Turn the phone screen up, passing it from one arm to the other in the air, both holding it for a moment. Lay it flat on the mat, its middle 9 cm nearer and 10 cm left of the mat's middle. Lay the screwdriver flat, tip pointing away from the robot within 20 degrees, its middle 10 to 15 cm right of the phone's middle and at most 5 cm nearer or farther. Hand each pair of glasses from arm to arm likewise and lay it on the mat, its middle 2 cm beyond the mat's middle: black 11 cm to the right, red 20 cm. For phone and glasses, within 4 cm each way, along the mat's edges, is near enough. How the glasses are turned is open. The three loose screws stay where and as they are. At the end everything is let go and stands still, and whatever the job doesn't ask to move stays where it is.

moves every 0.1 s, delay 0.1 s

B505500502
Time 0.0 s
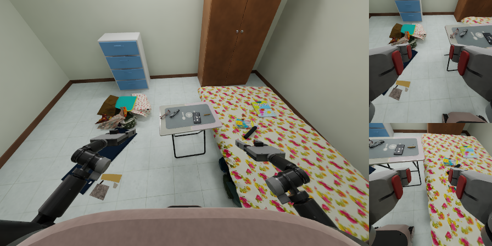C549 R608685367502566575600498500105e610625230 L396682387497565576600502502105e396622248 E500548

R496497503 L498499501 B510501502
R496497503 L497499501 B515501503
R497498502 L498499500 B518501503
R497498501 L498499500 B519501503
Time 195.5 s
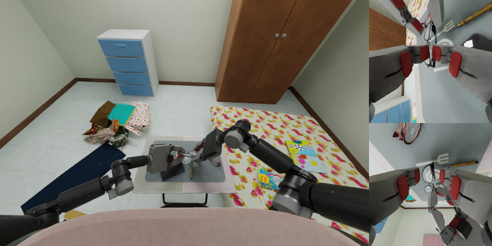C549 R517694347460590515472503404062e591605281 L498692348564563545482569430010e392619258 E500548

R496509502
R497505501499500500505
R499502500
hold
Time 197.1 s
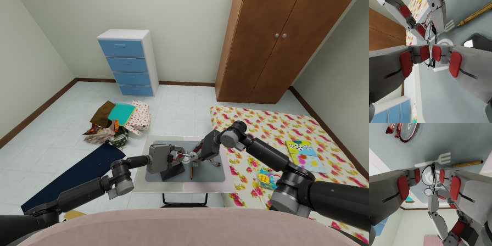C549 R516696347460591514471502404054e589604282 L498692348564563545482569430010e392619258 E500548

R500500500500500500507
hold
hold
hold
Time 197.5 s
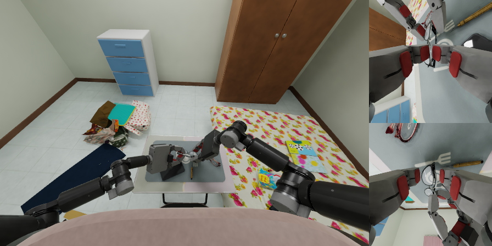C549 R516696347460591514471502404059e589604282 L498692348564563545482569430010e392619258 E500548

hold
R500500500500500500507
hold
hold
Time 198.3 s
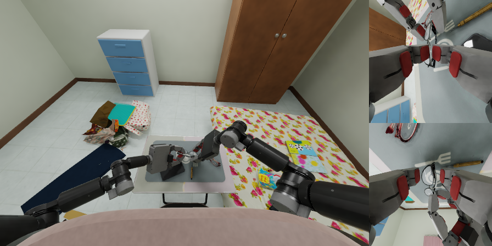C549 R516696347460590514471502404056e589604282 L498692348564563545482569430010e392619258 E500548

hold
hold
hold
R500500500500500500506
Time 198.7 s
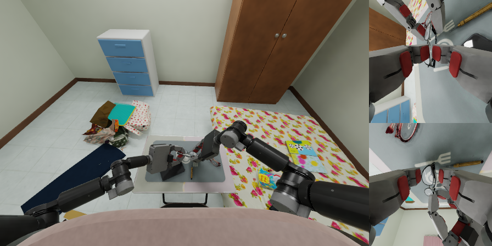C549 R516696347460590514471502404061e589604282 L498692348564563545482569430010e392619258 E500548

hold
hold
hold
hold
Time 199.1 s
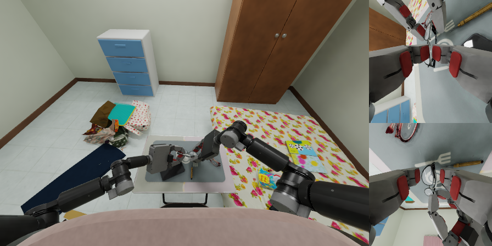C549 R516696347460590514471502404055e589604282 L498692348564563545482569430010e392619258 E500548

R500500500500500500505
hold
hold
R500500500500500500505
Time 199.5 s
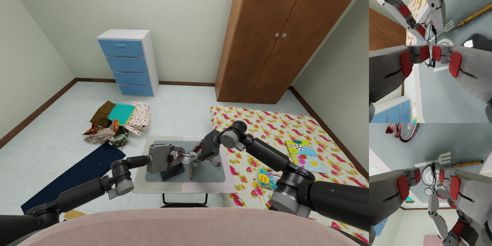C549 R516696347460590514471502404060e589604282 L498692348564563545482569430010e392619258 E500548

hold
R500500500500500500505
hold
hold
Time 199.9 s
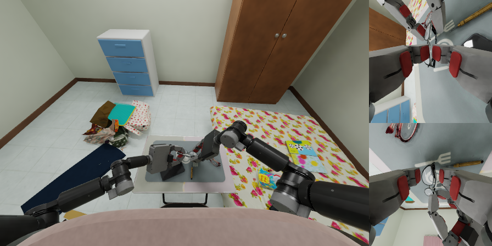C549 R516696347460590514471502404056e589604282 L498692348564563545482569430010e392619258 E500548

R500500500500500500506
hold
hold
hold
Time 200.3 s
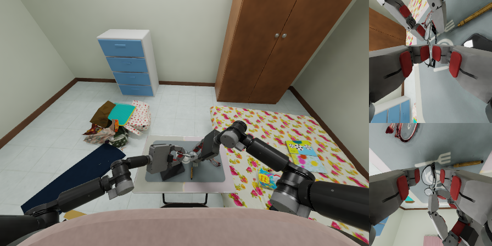C549 R516696347460590514471502404058e589604282 L498692348564563545482569430010e392619258 E500548

hold
R500500500500500500506
hold
hold
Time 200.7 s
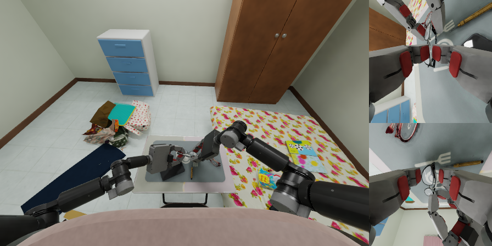C549 R516696347460590514471502404058e589604282 L498692348564563545482569430010e392619258 E500548

hold
hold
R500500500500500500507
hold
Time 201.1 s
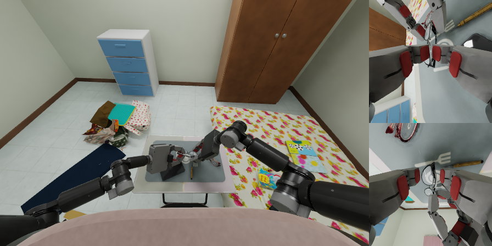C549 R516696347460590514471502404055e589604282 L498692348564563545482569430010e392619258 E500548

hold
hold
hold
R500500500500500500507
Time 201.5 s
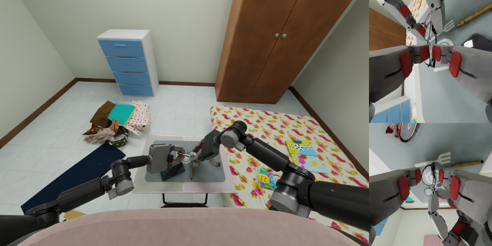C549 R516696347460590514471502404061e589604282 L498692348564563545482569430010e392619258 E500548

hold
hold
hold
R499501501500500500492
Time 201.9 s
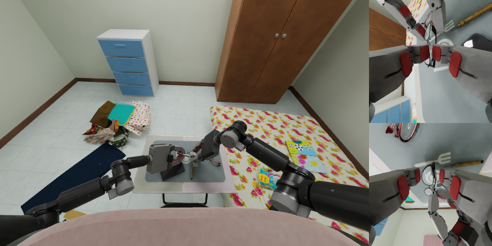C549 R516696347460590514471502404056e589604282 L498692348564563545482569430010e392619258 E500548

R497501502
R498501501
R499501501500500500494
R499502500500500500490
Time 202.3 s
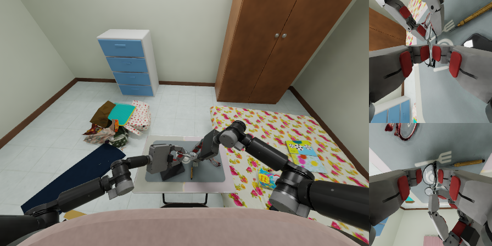C549 R515696348460591514471502404046e588603282 L498692348564563545482569430010e392619258 E500548

hold
R500501500500500500496
R500502501
R499501500500500500506
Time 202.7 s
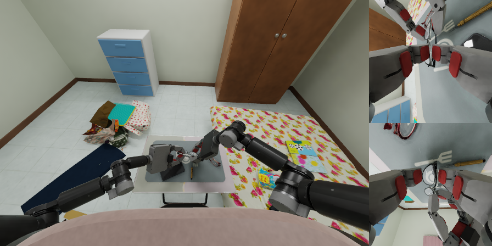C549 R514697348460590514472502404029e588603282 L498692348564563545482569430010e392619258 E500548

R500501500500500500505
R500500500500500500508
hold
R500500500500500500506
